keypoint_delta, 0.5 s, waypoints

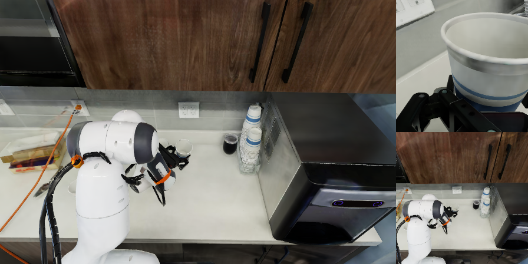R -59 868 779, 59 19 78, 73 29 -62, 73. Camera 1004, 1 68 73, 100 -2 0

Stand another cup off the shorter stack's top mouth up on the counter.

R485555510514545486509492483
